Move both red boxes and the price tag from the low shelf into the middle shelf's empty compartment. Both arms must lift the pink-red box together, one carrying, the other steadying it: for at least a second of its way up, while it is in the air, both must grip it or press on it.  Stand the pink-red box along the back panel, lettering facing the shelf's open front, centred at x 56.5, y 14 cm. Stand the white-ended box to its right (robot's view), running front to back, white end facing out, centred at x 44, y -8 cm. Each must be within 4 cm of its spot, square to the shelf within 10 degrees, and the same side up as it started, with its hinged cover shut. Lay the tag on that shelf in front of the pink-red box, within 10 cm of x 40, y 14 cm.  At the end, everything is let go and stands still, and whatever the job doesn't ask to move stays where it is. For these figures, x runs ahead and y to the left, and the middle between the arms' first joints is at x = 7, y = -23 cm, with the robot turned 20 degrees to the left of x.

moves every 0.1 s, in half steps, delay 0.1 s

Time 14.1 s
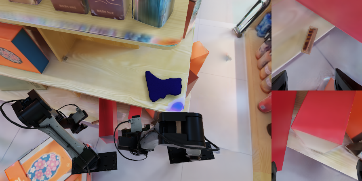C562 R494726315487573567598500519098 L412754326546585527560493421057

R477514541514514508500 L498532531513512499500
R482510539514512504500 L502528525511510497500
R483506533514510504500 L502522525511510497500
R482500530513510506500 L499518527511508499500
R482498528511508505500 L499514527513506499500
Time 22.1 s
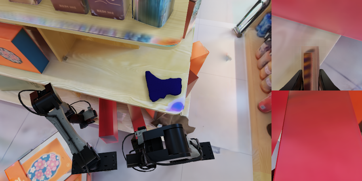C562 R501732306482562576596496526068 L422766335552583519538498407021

R489496489496500507490 L497500505
R489496489496498507490 L497500503
R489496489496498507490
R490496491497498505490
R491496494
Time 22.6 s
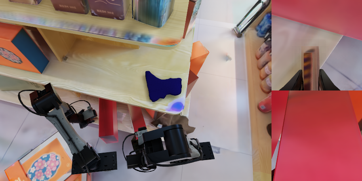C562 R501732306481563576597498526068 L421766336552583520538499407021

R491496494
R491496496
R493496496
R494496498
hold
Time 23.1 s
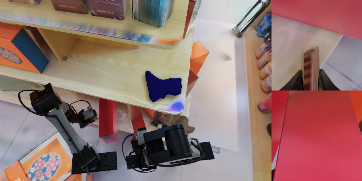C562 R500732305480563575597500526068 L421766336552583520538499407021

hold
hold
hold
R500500500502500501531 L486474496500488500490
R500500500502500501531 L473448491500474500490
R499500502502500501524 L476450489500476500490
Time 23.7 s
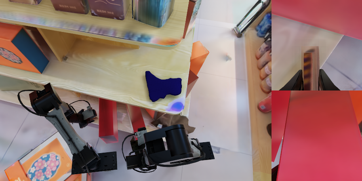C562 R500732304479564574596501527097 L419763336550583523541500409021

R504490516491502496500 L479444484499470498490
R506480524479502492500 L488440476495466495490
R508478525478502490500 L492442475495466495490
R510498540481500487500 L484436481497462495490
R508514554483498485500 L487432478496460493490
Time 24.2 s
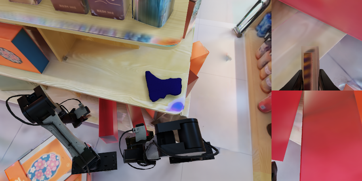C562 R497727307478570568596505526097 L413749335543584534558503419021

R508518556486498484500 L492442477496464493490
R510516532491496485500 L492438477496462493490
R506512510494494490500 L496436474494460490490
R503508503 L499444473494462490490
R507506506 L496440476496460491490
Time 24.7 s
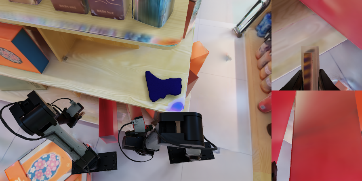C562 R497729313481576563596500528097 L408734332533584543576504435021

R506504508 L499438473496458491490
R508504508 L501444473496462491490
R507504506 L499440479496462493490
R505504503 L503440480494460490490
R503504503 L503444480494462490490
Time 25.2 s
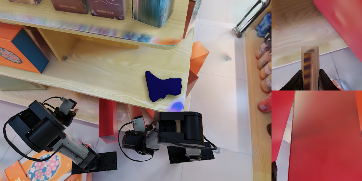C562 R497729314482576563596500528097 L407718330524582551589503454021

R504504501 L500442484494458492490
R504504501 L502442484492456492490
R502504499 L504446486491458494490
R504504499 L502444492491458494490
R502502499 L502440499491456494490
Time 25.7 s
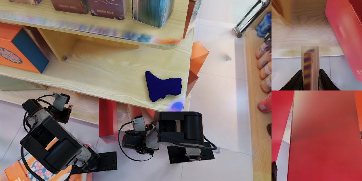C562 R497729314482576563596500527097 L407702328513582556597501477021

R504504499 L498438506493460496490
L492426516496456501490
R502502499 L493424519498454501490
R502502501 L492436514498458501490
L495440526498452499490
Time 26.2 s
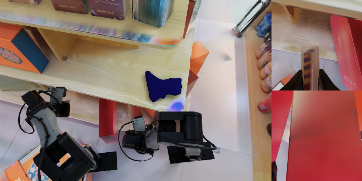C562 R498729314482576563596500527097 L410687330501582557600499499021

L502442538496448499490
L500456533496456499490
L498466545498454501490
L504476557495454503490
L512478571496452501490
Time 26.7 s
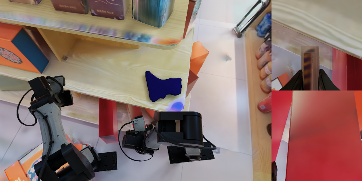C562 R498729314482576563596500527097 L415678339491583555598499519021

L509486577496450501490
L507492576497450503490
L505494574498452506490
L498496555498460506490
L493512544500468506490
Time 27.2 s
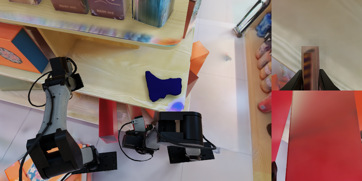C562 R498729314482576563596500527097 L422675355481584551592498538021

L491524533500474506490
L494534531498480506490
L495534528498484506490
L494532521498488506490
L493530517498492508490
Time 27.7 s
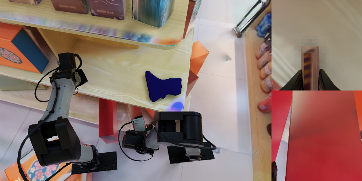C562 R498729314482576563596500527097 L423679360477584550588497547021

L493532511496494507490
L494538507494494507490
L495542503492494506490
L498548501493494504490
L497546497491496504490
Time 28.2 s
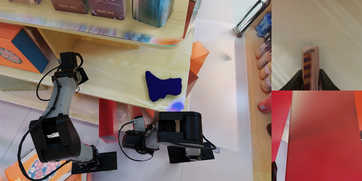C562 R498729314483576563596500527097 L422680363475582552588496547021

L498542493490496506490
L498536493490496506490
L498536493490496506490
L496534493492496506490
L496534493492496506490
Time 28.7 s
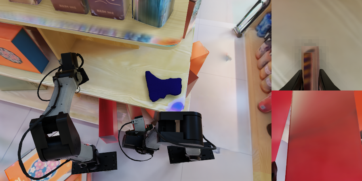C562 R498729314483576563596500527097 L422682363475582551588497548021

L496528493493496504490
L497516497495496503490
L498504501
L498504499
hold
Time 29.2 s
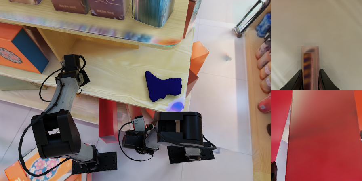C562 R498729314483576563596500527097 L422685362472583548587500549021

hold
hold
hold
R506500502500502500460 L500502500498500499540
R510500503500504500460 L500502500498500499540
R510500501500504500460 L501502498499502498535
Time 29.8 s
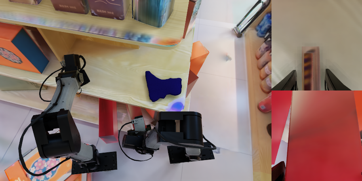C562 R498729314483576563596500527068 L422685362471583548587501550059

R508500500500502500460 L502502499499502498512
R511472490500500500460 L509474490499502498506
R514446479501500498460 L515446481
R510438453503494503490 L500430475
R492438436507488512490 L485418479509502498500
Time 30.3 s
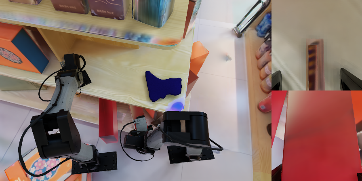C562 R504727311489579560596493527068 L423685357473587540586504550070

R482440427511486520490 L471406484515504500500
R487446457513494520490 L474412497518504501500
R489444462515496521490 L461422492518504501500
R495440457516494519490 L449434482513504499500
R494434443518490517490 L433436470510504501500
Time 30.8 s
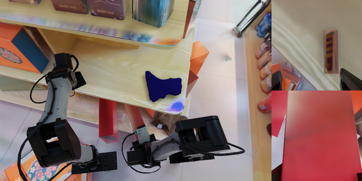C562 R505722296483581556592493538068 L416678351474589538586502552070

R479438461516494525490 L452434485514508502500
R470430459513496528490 L452432485514510502500
R470420451513494528490 L447432480512510501500
R475416438512488526490 L433432472512508503500
R469428454509492529490 L452436485513510506500
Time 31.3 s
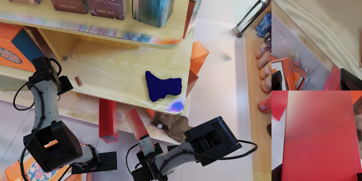C562 R509716284480581555588490546068 L404675342477591535585501553070

R470420459506494531490 L453438483513510506500
R478410457506492524490 L446440477512510503500
R485402448506488524490 L430438467512508503500
R474420458503490528490 L448446484511510505500
R475414471501492527490 L475458502511512507500
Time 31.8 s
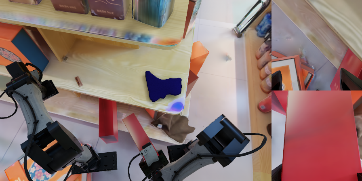C562 R510706274475580554586493551068 L392670334478591535584500554070

R483400485505494522490 L494466513511512505500
R489384489507490520490 L495466511511508505500
R477404486504490526490 L495466511511504505500
R473404491504490526490 L493466511511504507500
R479394503508490523490 L494470509509502504500
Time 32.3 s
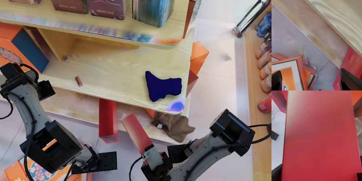C562 R511693272473580553585494553068 L392669335479590537587499550070

R481380509510488523490 L495476505507502504500
R474400505508488525490 L498482501
R462400511509486527490 L502490501
R459392520512484526490 L502492501
R455378528516480525490 L501494498
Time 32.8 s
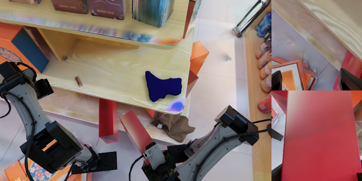C562 R511680272470580552583495556068 L391666336478589540587499549070

R460394527516482525490
R454396531518482525490
R451392537519482524490
R446378541519480524490
R457390538521482524490
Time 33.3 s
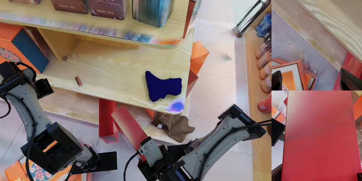C562 R505667274463579549579499561068 L391666336478589541587499549070

R461388539521482522490
R458384541522482520490
R455370544519482522490
R467390539520484520490
R470394542520484518490
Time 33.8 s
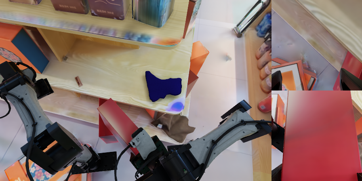C562 R498653278455576546573501568068 L391666336478589540587499549070

R469390548520486518490
R466378551519486522490
R472392542520488520490
R481410542519490515490
R484422543517492513490
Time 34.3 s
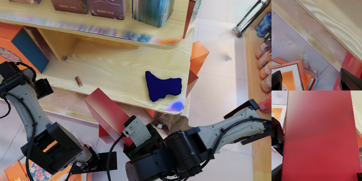C562 R492641284449574545567501574068 L391666336478589541587499549070

R486424544515494514490
R489426541515496514490
R491430535512496516490
R492434529512498516490
R493436527512498516490
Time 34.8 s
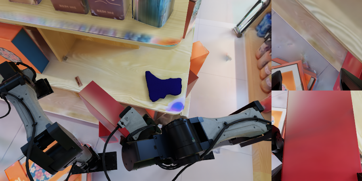C562 R490637289448573545565499576068 L391666336478589541587499549070

R495436526512500518490
R495436528512500518490
R495434528509500519490
R496438524509502519490
R499442518510502517490
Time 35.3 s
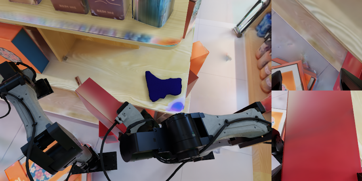C562 R489634291448573544564499577068 L391666336478589541587499549070

R500446516510502517490
R502448517510504517490
R504448518509504519490
R504448518509504519490
R504452518508504517490
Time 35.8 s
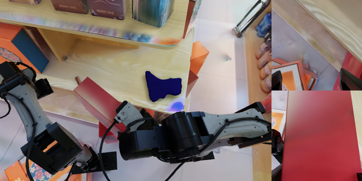C562 R488633291446572544563500578068 L391666336478589541587499549070

R508462517509506513490
R509474513506504510490
R508484508503504505490
R503494503
hold
